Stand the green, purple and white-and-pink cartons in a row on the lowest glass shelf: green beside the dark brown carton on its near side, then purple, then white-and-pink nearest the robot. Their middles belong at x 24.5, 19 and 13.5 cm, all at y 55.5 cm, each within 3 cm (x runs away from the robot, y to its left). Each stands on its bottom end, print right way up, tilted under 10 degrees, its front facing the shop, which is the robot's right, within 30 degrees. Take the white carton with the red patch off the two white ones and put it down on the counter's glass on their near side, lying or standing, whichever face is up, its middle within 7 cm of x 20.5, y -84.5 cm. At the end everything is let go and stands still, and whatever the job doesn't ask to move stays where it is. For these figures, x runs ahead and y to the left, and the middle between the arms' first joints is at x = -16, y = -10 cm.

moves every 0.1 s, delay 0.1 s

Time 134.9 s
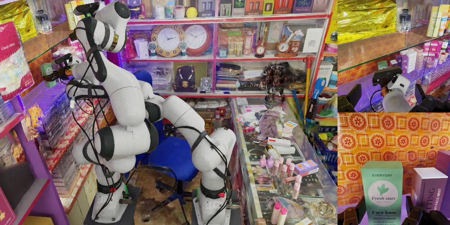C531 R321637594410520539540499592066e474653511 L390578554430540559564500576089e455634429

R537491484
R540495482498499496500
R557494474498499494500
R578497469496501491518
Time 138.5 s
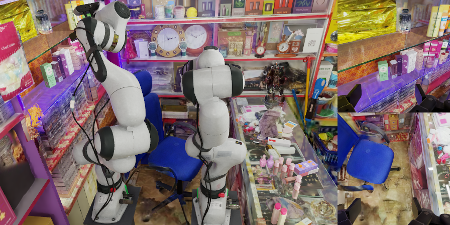C531 R552688598505594535598502480084e531599461 L390578554430540559564500576089e455634429

R594541464487522505500
R593540463487522505500
R592537463487522506500
R590533462487522506500
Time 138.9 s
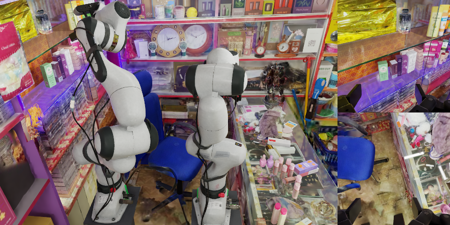C531 R580698589508597523592502462084e535599467 L390578554430540559564500576089e455634429

R589531461487522507500
R588530459487522508500
R588529456488523508500
R587527453489522508500
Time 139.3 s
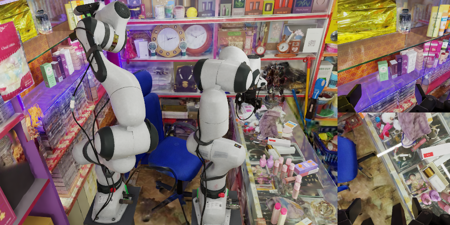C531 R608707579506599512583502444084e543599476 L390578554430540559564500576089e455634429

R586525450489522509500
R583522446490522509500
R581520444490521510500
R579519442491521510500
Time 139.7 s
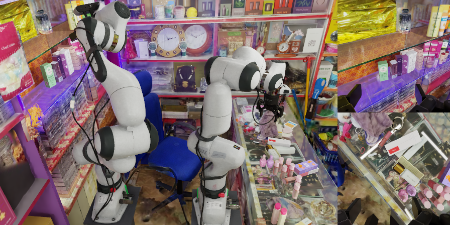C531 R634713565502600502569500428084e554602485 L390578554430540559564500576089e455634429

R576519442492521511500
R574523443494521511500
R571527445496521512500
R567538447497520512500
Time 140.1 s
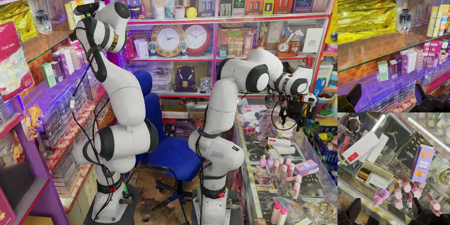C531 R659719547495600494554497416084e567608493 L390578554430540559564500576089e455634429

R564546449497520512500
R550559459498517511500
R538568468499514510500
R519567481501509508500
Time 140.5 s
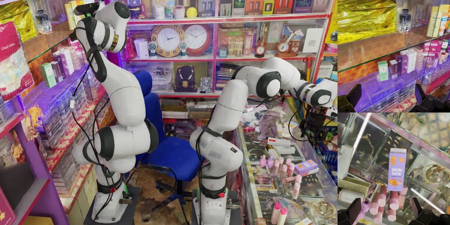C531 R678732531487599491539497408084e583618498 L390578554430540559564500576089e455634429

R506562490502506506500
R499545497503504503500
R496531500503504502500
R495514501504504502500
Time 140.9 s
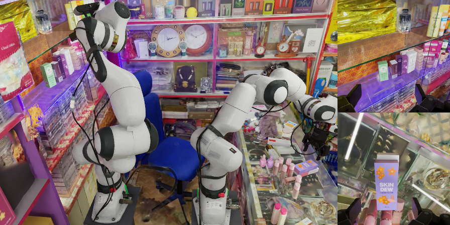C531 R682752527482598489536496407084e592629503 L390578554430540559564500576089e455634429

R496503500504504502500
R497498499504504502500
R497497498504504502500
R496497498504504502500
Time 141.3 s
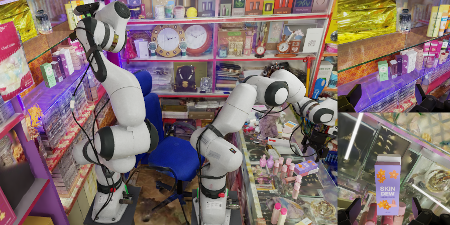C531 R681755528482598489536496407084e593631504 L390578554430540559564500576089e455634429

R496498497504504502500
R495498497504504502500
R495498497504504502500
R495498497504504502500
R495498497504504502500
R495498497504504502500
R496498496503504502500
R496498495502503501500
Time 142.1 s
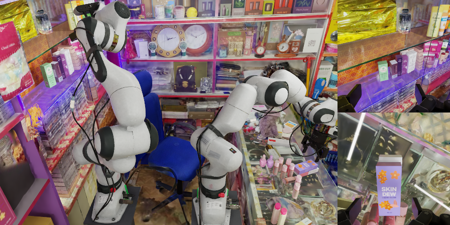C531 R682755529481598492534498406084e593631503 L390578554430540559564500576089e455634429

R495498496
R494498498
R494498499
R494498499
R494498499
R494498499
R494498499
R494498499
R495497499
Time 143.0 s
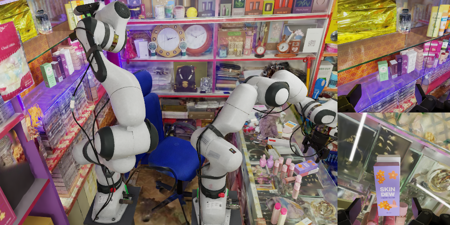C531 R682755528481598493532500405084e594631503 L390578554430540559564500576089e455634429

R496496500
R497496500
R498497500
hold
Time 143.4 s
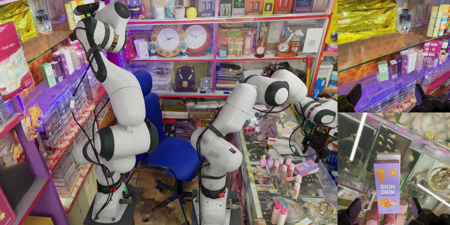C531 R681754527480598493532500405084e593630502 L390578554430540559564500576089e455634429

hold
hold
R501502501
R502502501
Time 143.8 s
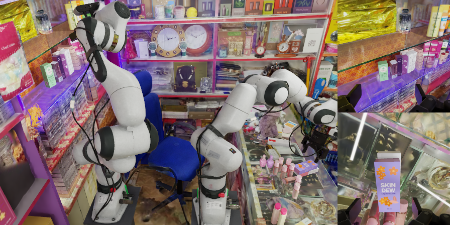C531 R680754527480598494532500405084e593629502 L390578554430540559564500576089e455634429

R502501500
R502501500
R502501499
R500513499499499500500
R498524498499498500500
R497535498
R497543498
R499541499
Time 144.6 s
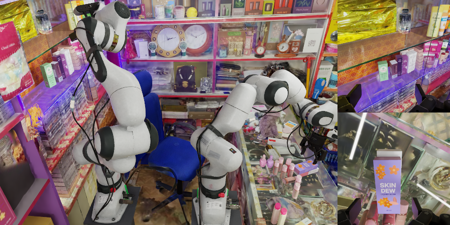C531 R678758527480598493533500406084e593630503 L390578554430540559564500576089e455634429

R500537500
R503525501
R504516503
R506509503
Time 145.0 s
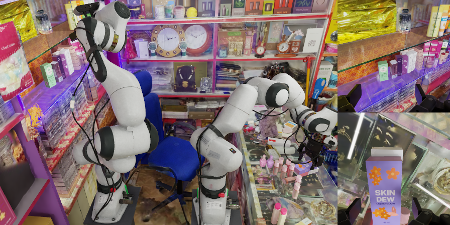C531 R676766526480598492534499406084e595633504 L390578554430540559564500576089e455634429

R506506504
R506506504
R506506504
R506506504
R505506503
R505506502
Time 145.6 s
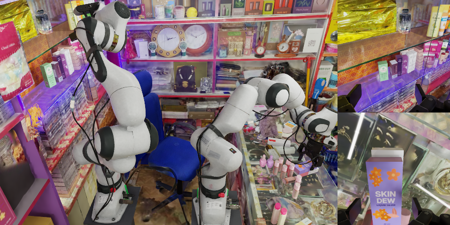C531 R676767526480598492534499406084e595633504 L390578554430540559564500577089e455634429

R505505501
R505504501
R505503501
R504503501
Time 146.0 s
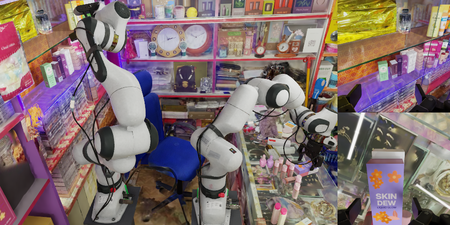C531 R677768527480598492534499406084e595634505 L390578554430540559564500577089e455634429

R503502500
R503502500
R502502500
R502501500
R502501500
R502501500
R502501499
R502502499
R502502499
R502501499
R502501499
R502501499
R502501499500500500460
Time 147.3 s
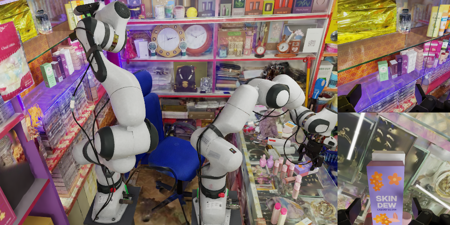C531 R677768527481598492534499406084e595634505 L390578554430540559564500577089e455634429

R502501499500500500460
R501501499500500500460
R501501500500499500460
R501501500501499500460
